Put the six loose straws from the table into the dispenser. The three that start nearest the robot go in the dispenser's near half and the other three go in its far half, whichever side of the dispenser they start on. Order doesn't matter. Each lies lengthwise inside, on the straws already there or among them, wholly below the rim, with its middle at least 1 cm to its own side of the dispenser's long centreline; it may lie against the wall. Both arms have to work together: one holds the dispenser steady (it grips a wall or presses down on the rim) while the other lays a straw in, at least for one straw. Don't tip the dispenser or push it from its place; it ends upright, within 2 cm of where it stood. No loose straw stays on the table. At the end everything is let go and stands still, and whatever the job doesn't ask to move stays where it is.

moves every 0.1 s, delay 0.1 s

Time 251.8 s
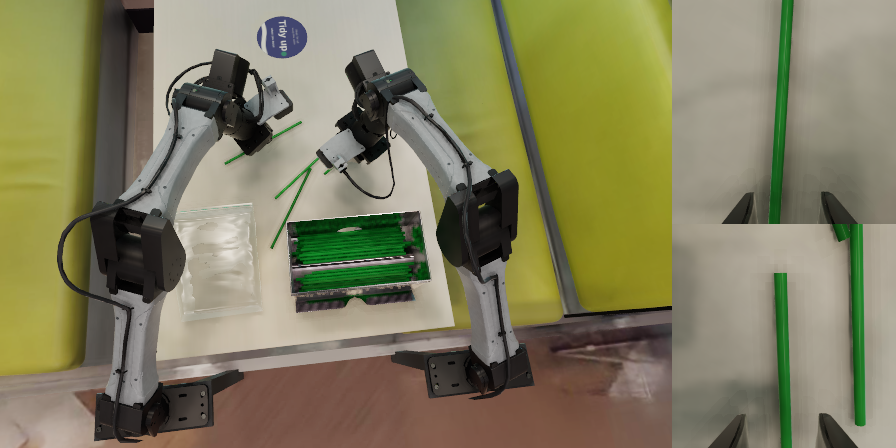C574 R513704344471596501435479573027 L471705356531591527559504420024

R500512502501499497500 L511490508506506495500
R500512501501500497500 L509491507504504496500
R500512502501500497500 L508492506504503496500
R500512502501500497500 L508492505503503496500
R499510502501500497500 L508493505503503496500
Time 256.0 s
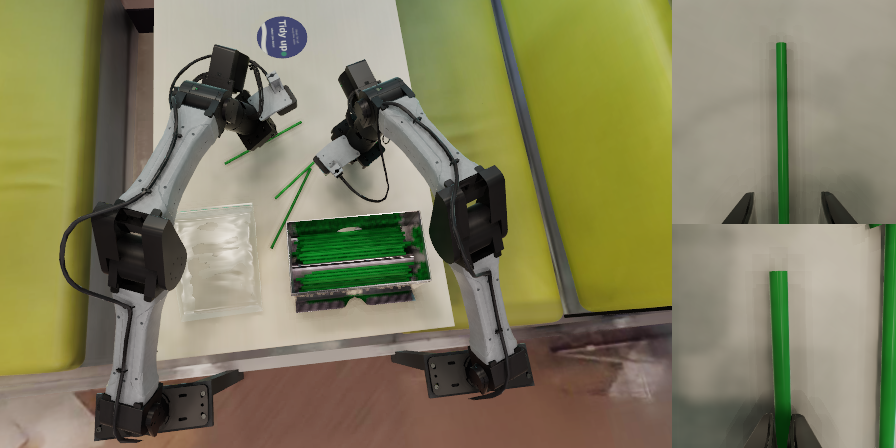C574 R512712345474597501433481572007 L474703358537588530554506416024

R501504498499500499495
R501502497
R501500497
R499490491499503500500
R497480485499505500498
R494462472499509499498
R490444462499513499498
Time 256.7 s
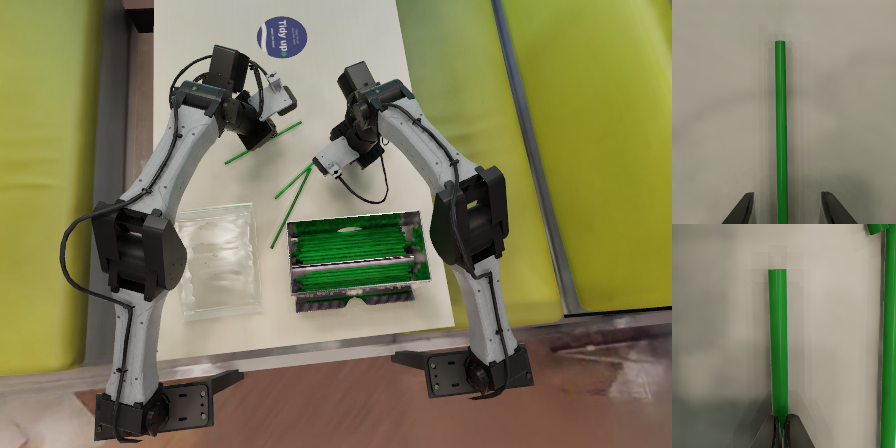C574 R512712343475597501434482573004 L474703358537588530554506416024

R487425455501518501498
R487415453502522502498
R489415450501525503498
R491421450500527503498
R494431448500528503498
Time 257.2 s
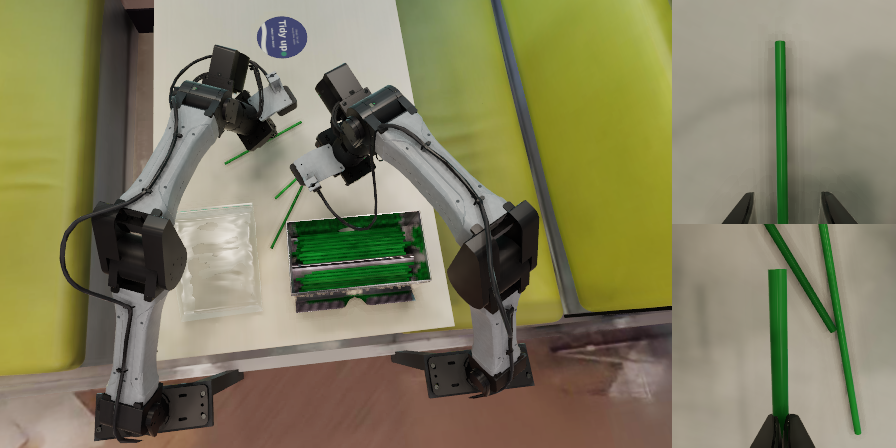C574 R504689329474596507446479581004 L474703358537588530554506416024

R496436446500529503498
R501450441499528501498
R506461439498527500498
R513483438495525498498
R517499441493524497498
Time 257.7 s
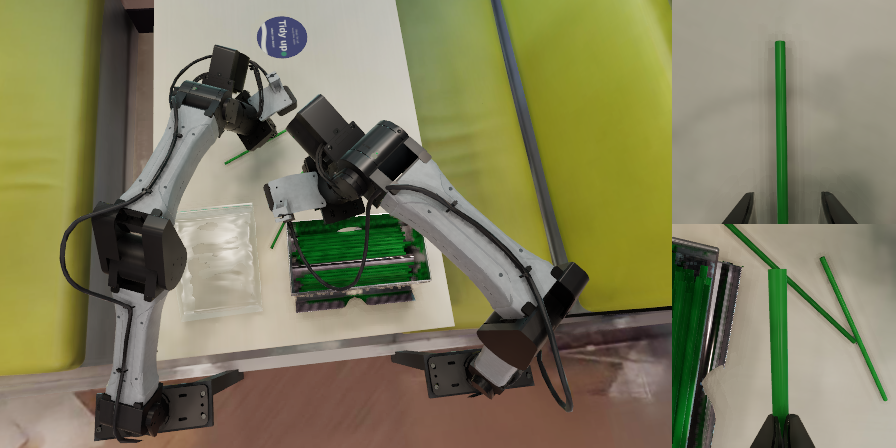C574 R499666304475595516471477593004 L474703358537588530554506416024

R517515456492520498498
R514522471493517499498
R509528490496512502498
R502531503499509505498
R497529509502506507498
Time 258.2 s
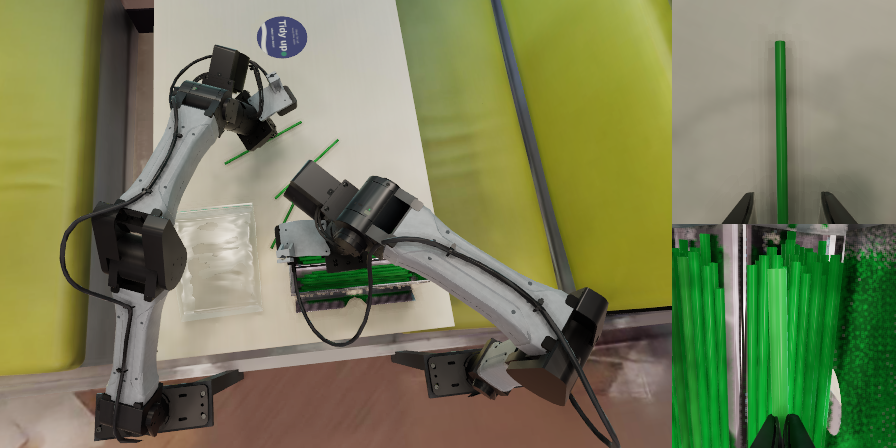C574 R505675288486599508485489598004 L474703358537588530554506416024

R494525513504504509498
R492515514505503509498
R492509514506503509498
R492500511505502508498
R495497509504502507498
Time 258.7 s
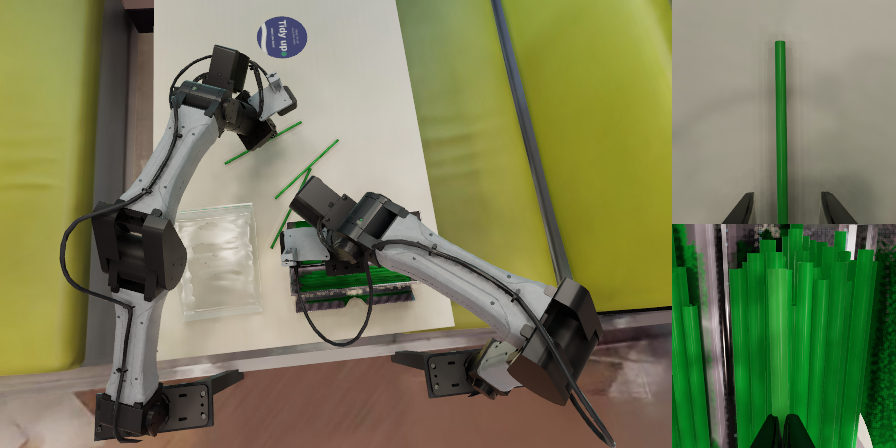C574 R505690289485598509488489599004 L474703358537588530554506416024

R496493508503502506498
R498493506502502505498
R500493504502502504498
R501493503501502504498
R501493503501502503498
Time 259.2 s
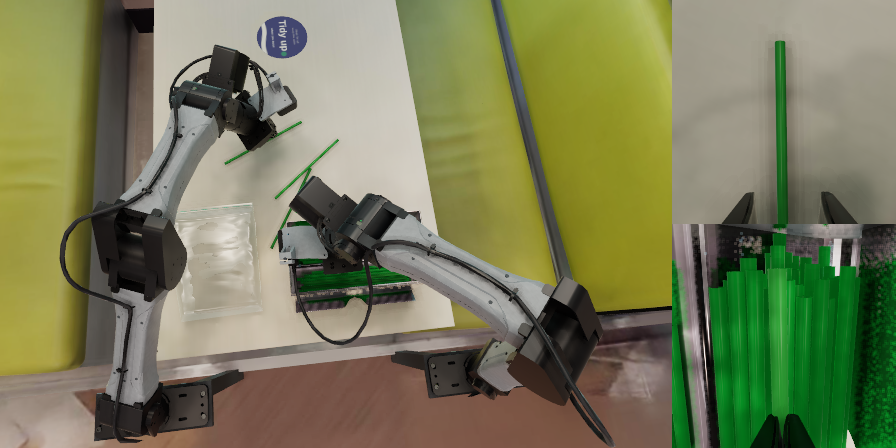C574 R504691290482598511489487598004 L474703358537588530554506416024

R501493503501502503498
R501493503501501503498
R501493503501501503498
R501493503501502503498
R501493503501502503498
R501493503501502503498
R501493503501502503498
R501493503501502503498
R501493502501501503498
R500493501501501503498
R499495500
R499497500
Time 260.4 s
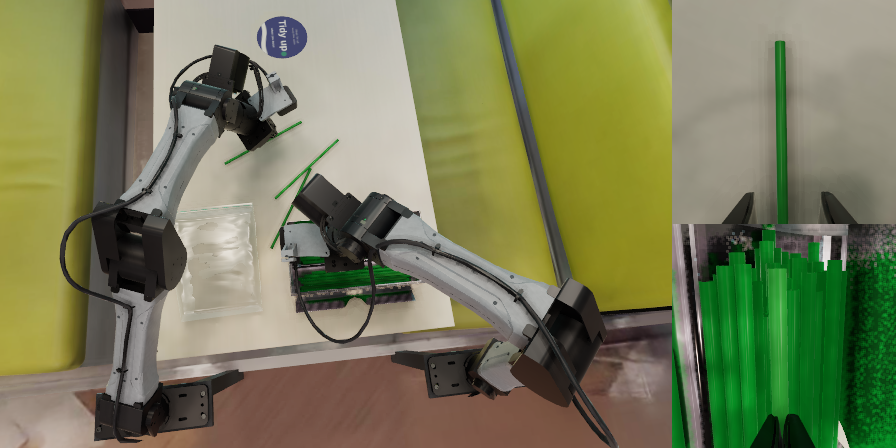C574 R504689291481597512490486598004 L474703358537588530554506416024

R499498499
R500498499
R500498499
R500498499
R499498499
R499498499
R499498500
hold
R500498500
R500498500
R500498500500500501514 L499506500
R500498500500500501511 L497511499
R499494499500500501507 L495514499
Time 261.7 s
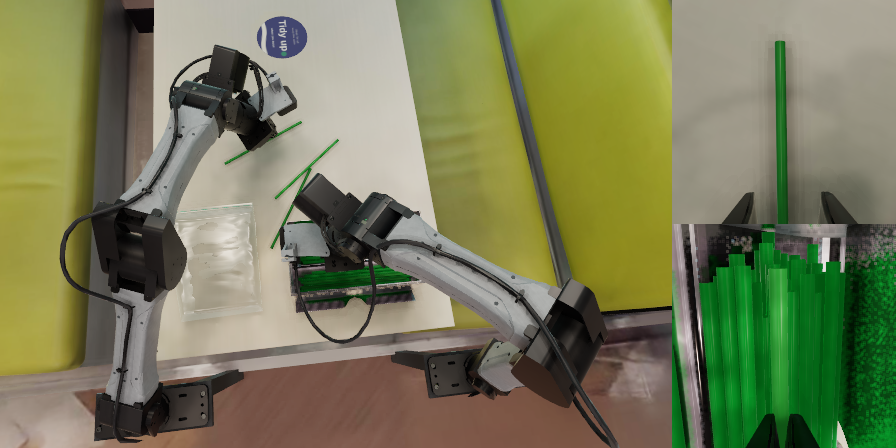C574 R504689291481597512490486598010 L474703358537588530554506416024

R499490500 L493516499
R501476499499500502500 L494511502
R500462499499500503500 L495508504
R504445497499499507500 L496509503
R510435494499499510500 L497511502
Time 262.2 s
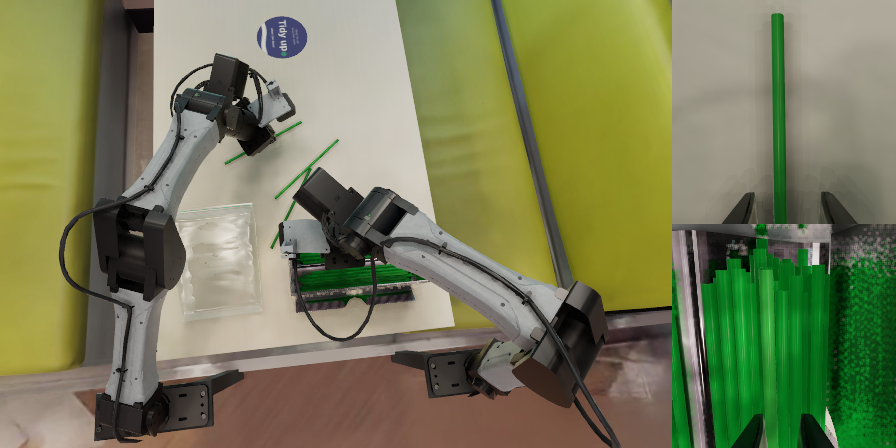C574 R503683292479597512491486599014 L472709358536589529554505416024

R520434488498498513500 L497511501
R526436484498497516500 L497512502500500499500
R537450482497501515500 L496513501
R544461481497504514500 L496515501
R557483482495512510500 L496516499
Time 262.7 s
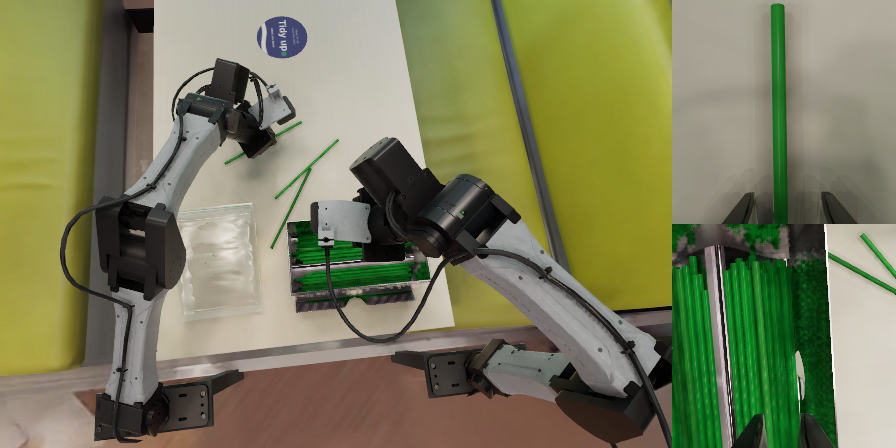C574 R514658290460590515498482598014 L472712358537588529554505416024

R567500482493518506500 L496518498
R575512484491525503500 L496518498500500500493
R578516487490528503500 L496519497499500501493
R578517488490533505507 L495519495498499502487
R577517488490535506507 L493518494497499503491
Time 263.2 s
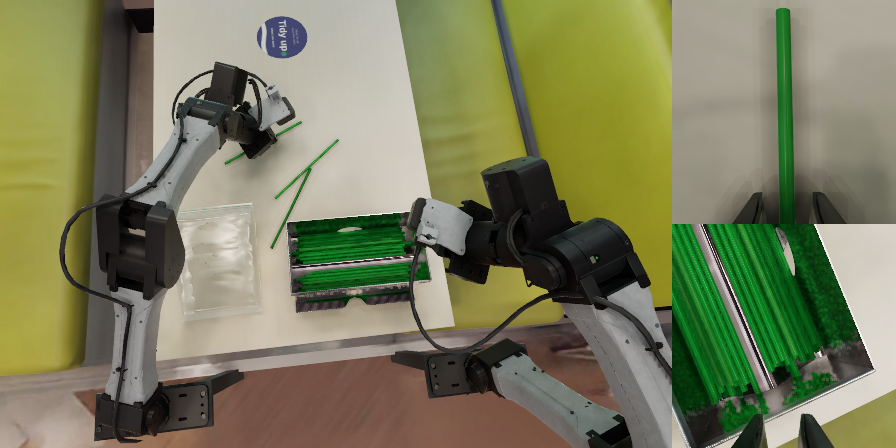C574 R542657286459588524528487595014 L473713359540586531554505416018

R564515487491532507510 L493514494497499504495
R553513488493529508506 L492510494497498505500
R532510490495519507500 L492508494497498505493
R517507491496511507500 L492507494497498505495
R503503494498503505500 L492505493497498505500
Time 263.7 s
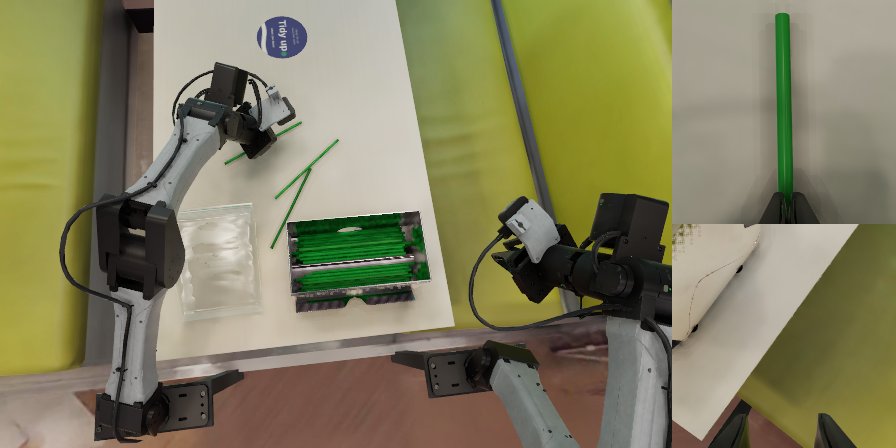C574 R572662284470588537574497567026 L473713359541586531553505416003

R497502496498499504500 L492503493497498505500
R495501497499498503500 L495493489498499505500
R495501498499498502500 L498484485499499505498
R496501498499498502500 L507467476501500506498
R496501498498498502500 L517450468503502507498
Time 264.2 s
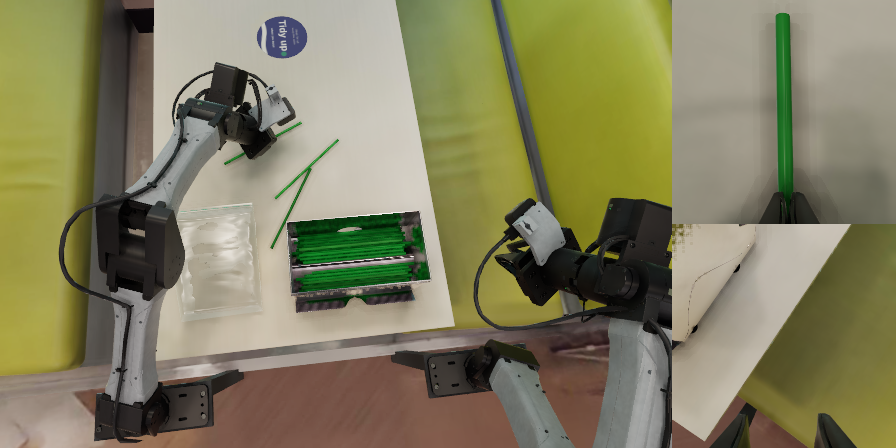C574 R574662283469587538576499565026 L473713358540587530553505416003

R497502498498499502500 L532433462508505507498
R496502498498498502500 L541421461513506507498
R497502499498498502500 L543422455514507507498
R497502498498498502500 L541429453513506507498
R497502498498498502500 L538441448512506506498
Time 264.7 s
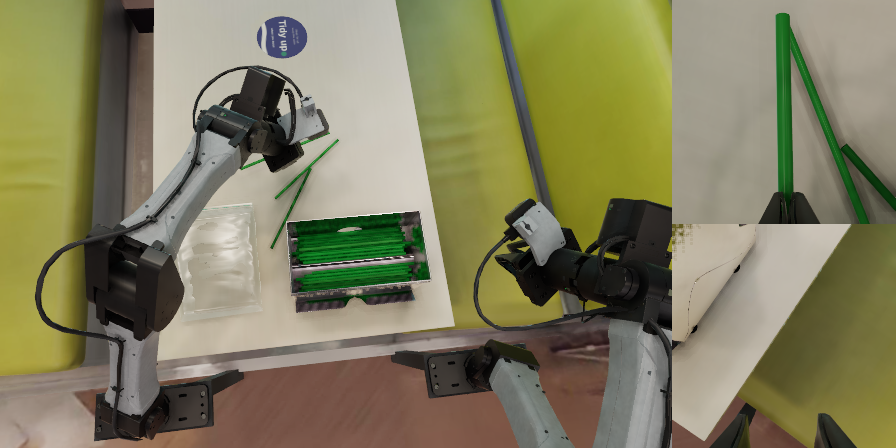C574 R574662283469587538576499565026 L490691343537586534542517411003

R496502499498498502500 L536450444510507506498
R496501499498499502500 L535454441510507506498
R496502499498499502500 L537451442511507504498
R497502498498499502500 L534454440510508503498
R497502498498499502500 L531458438509508503498
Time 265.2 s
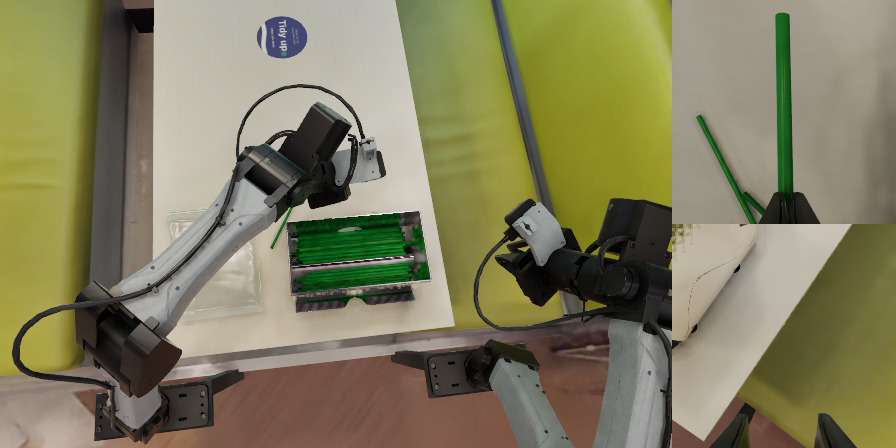C574 R574662283469587538576499565026 L512674320539584537524530408003

R497502498498499502500 L520472439506507502498
R497502498498499502500 L512485440503506502498
R497502498498499502500 L501504453502504502498
R497502499498499502500 L496515467502502501498
R497501499498499502500 L493525487505499500498
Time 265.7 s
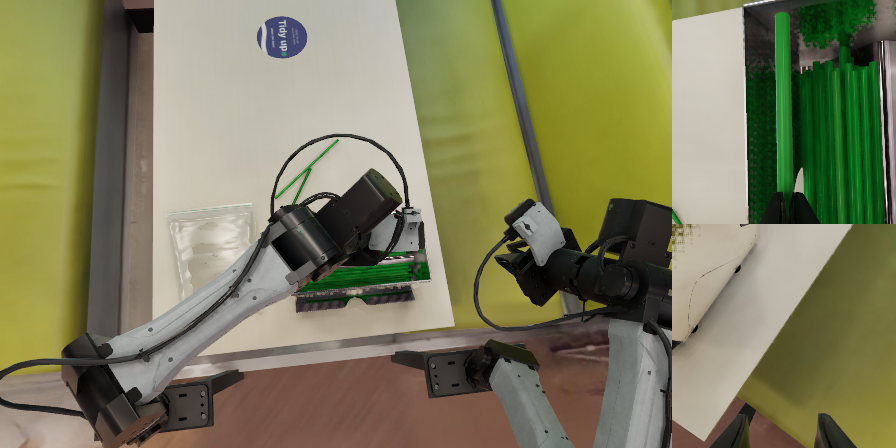C574 R574662283469587538576499565026 L523669296542584533508533406003

R497501499498499502500 L495527502508497498498
R498501499 L497523513510497496498
R498501499 L499518517512497494498
R498501499 L501509518512498494498
R497501500 L501505517511498495498
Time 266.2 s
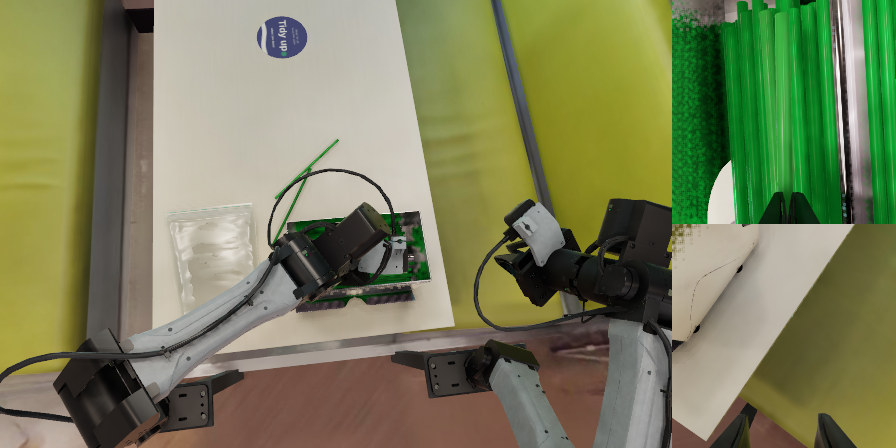C574 R573662283468587538576499565026 L520689291538587532505532406003

R497501500 L501497516510498495498
R498501500 L499496513508497496498
R498501500 L497495510506497498498
R498501500 L496495508505497498498
R498501500 L496494508505498499498
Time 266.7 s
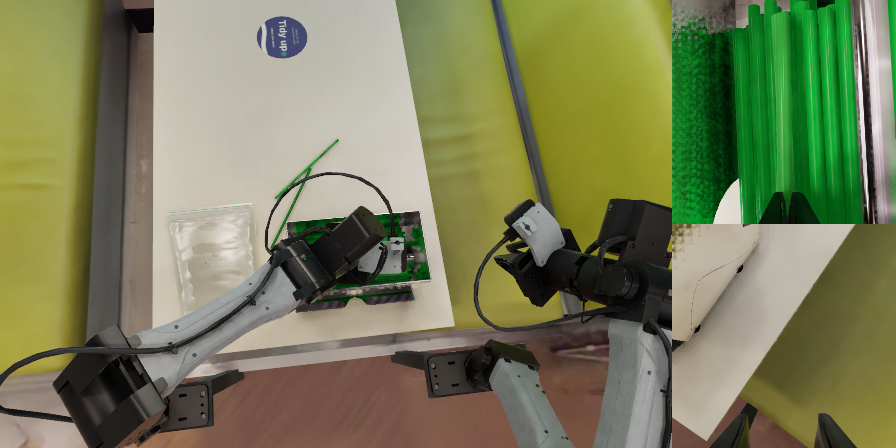C574 R573662282468587538576499565026 L521691294541584536506537407003

R498501500 L495495507505498499498
R498501500 L495496506504498499498
R498501500 L495496506504497499498
R498501500 L494496506504497500498
R498501500 L494496506504497500498
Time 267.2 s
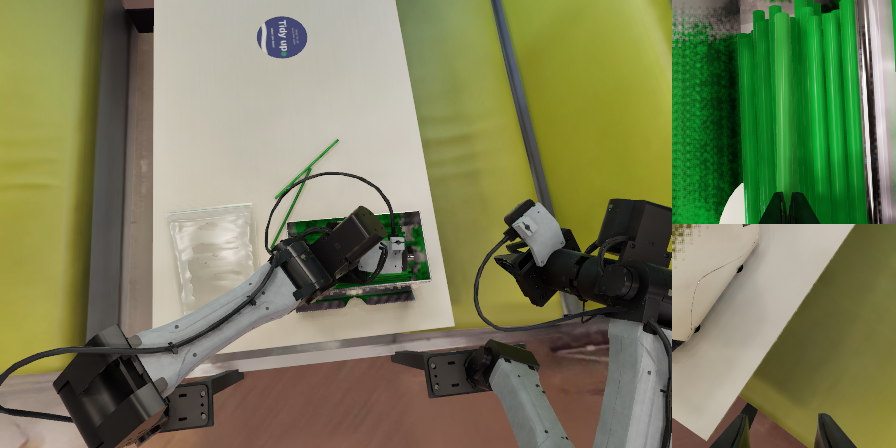C574 R573662282468587538576499565026 L521691294542583537506538408003

R498501500 L494496506504497500498
R498501500 L494496505504498500498
R498501500 L494496505503498499498
R498501500 L495496505503498499498
R498501500 L495496505503497499498
R498500499 L494495506504497500498
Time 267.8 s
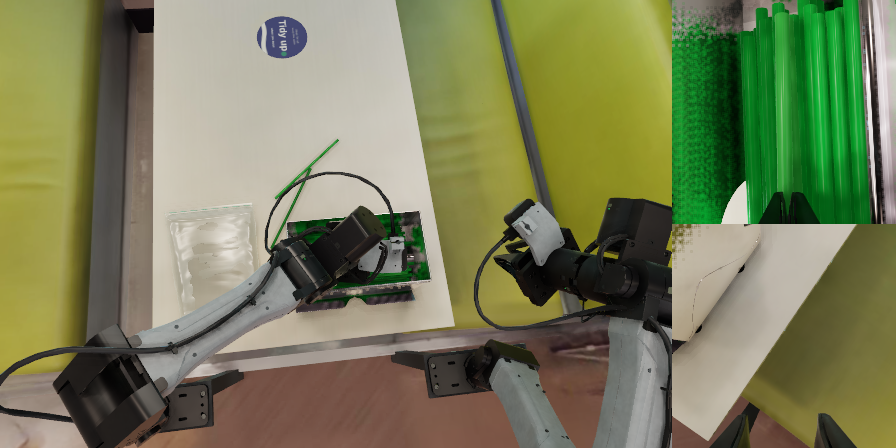C574 R573663283468587537576500565026 L521691294542583537506538408003

L494496505504497500498
L495496505504498500514
L495496505503498499511
L495496505503498499508
L495496505503498499500
L494496505504497500500
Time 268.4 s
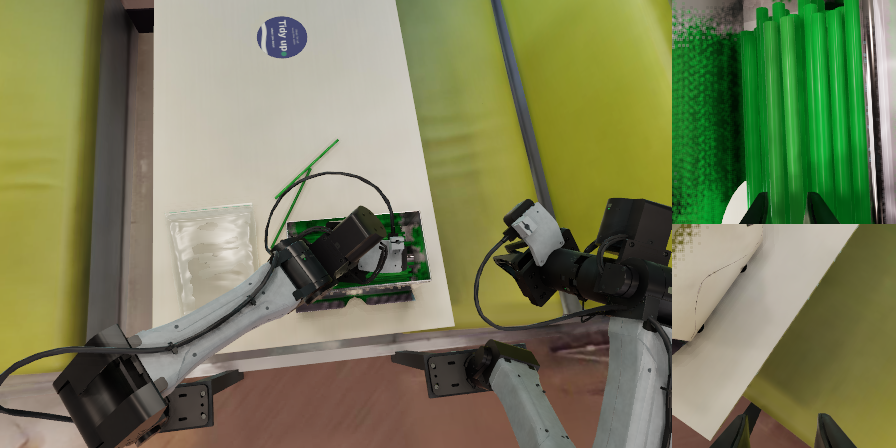C574 R573663282467587537576501566026 L521691294541583537506538408014

L494496505504497500500
L495492505503498499500
L495489505503498499500
L495476504501498499500
L495464504500498499500
L497446501498498497500
L498437496496498497500
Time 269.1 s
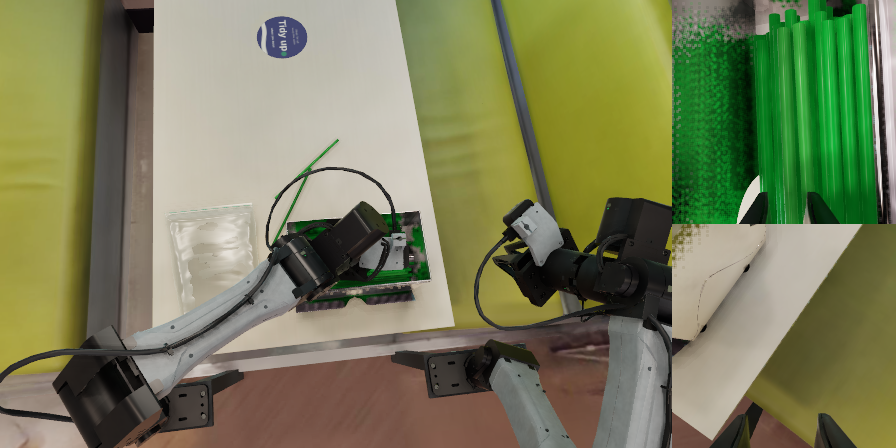C574 R573663282467587536575501566026 L522686295541583537506538408014

L491439496493493496500
L485444498490488496500
L470460513488478494500
L460472528487470493500
L450493542486463493500
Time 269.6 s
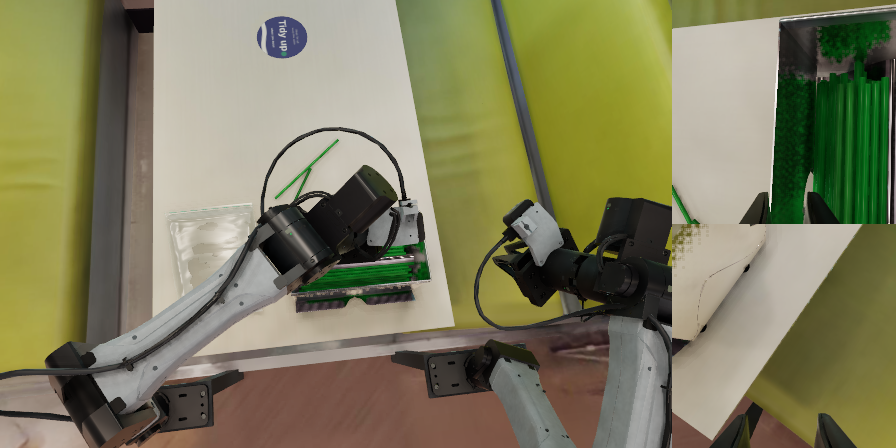C574 R573663282467587536575501566026 L521663299544582537520531407014

L448505550486460493500
L451526548484462496506
L454541545481465499506
L458555536480467501507
L462562529480467502500
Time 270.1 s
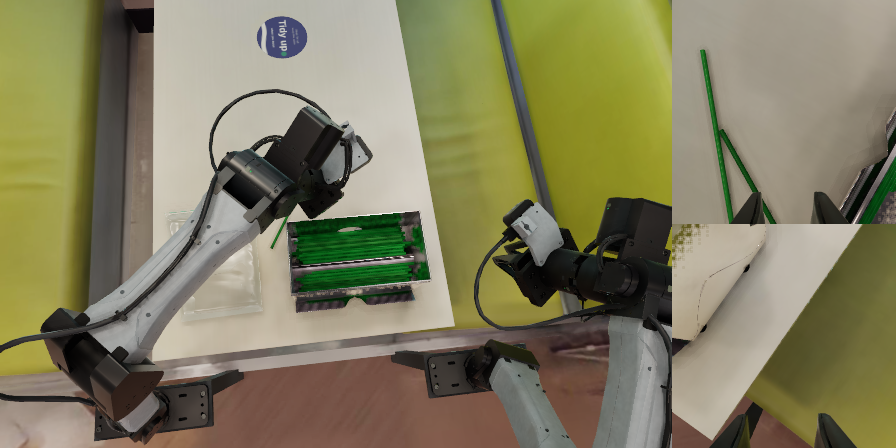C574 R573663282467587536575501566026 L501671318530588538561513422020

L468564520483466501500
L474564515486465500500
L481558510492470500500
L485555508496474500500
L489544508500482500500
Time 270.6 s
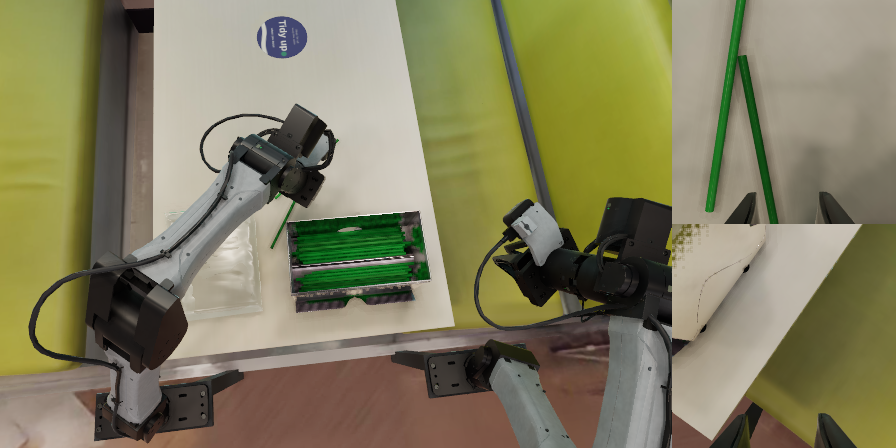C574 R573663282467587536575501566026 L491697324516595525585499448023

L492534510503488500500
L494520510505492500500
L494512510505494501500
L493506508504495501500
L492505506503495502500
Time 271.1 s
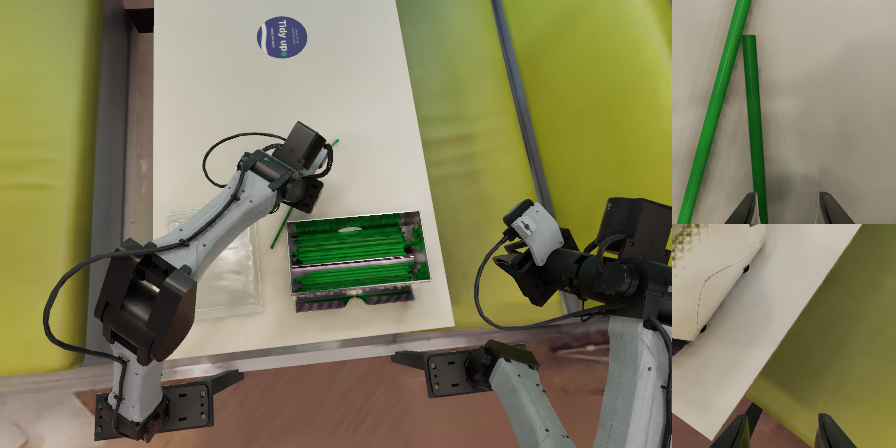C574 R573663282467587537575501566026 L490708324515596525590497456023

L491505504502496503500
L490506502501496503500
L490506502501496503500
L490506502501496503500
L490506502501496503500
L490506501501496503500
L490506501501496503500
L491504501501497503500
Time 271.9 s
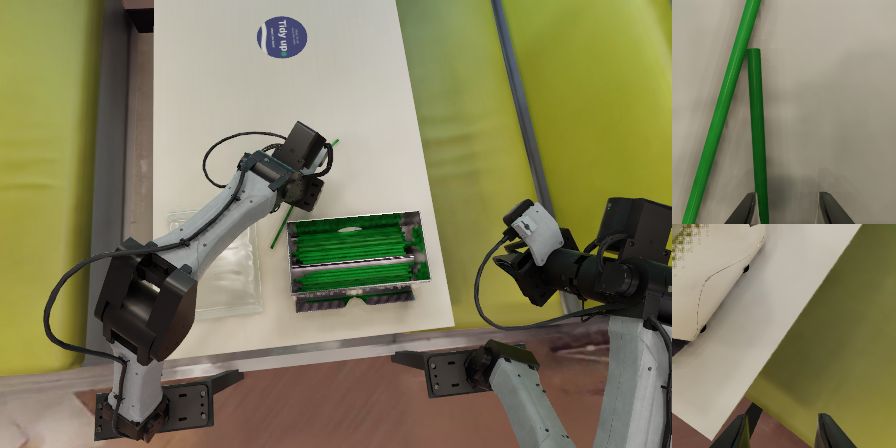C574 R573663282467587537575501566026 L491708325516595527590497457023

L493502502501497502500
L493502502501498502500
L494502502501498502500
L494502502501498502500
L494502502501498502500
L494502502501498502500
L494502502501498502500
L495502501
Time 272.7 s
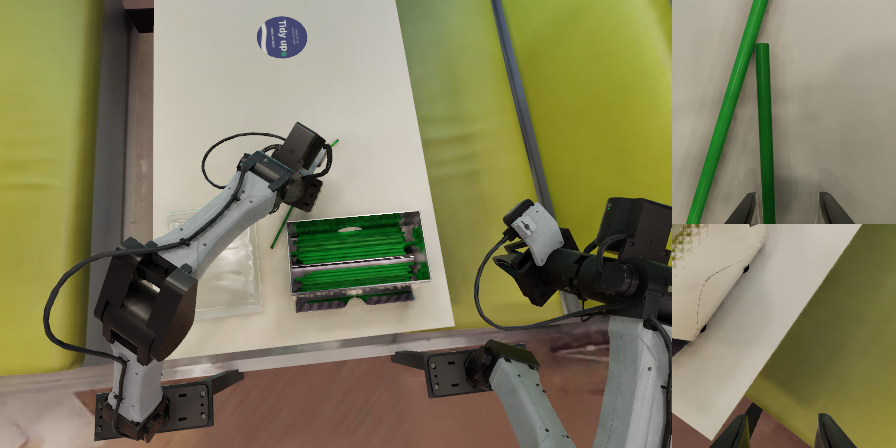C574 R573663282467587537575501566026 L490709325514595528591498458023

L496502500
L498501500
L499500500
hold
L498504499
L497507498
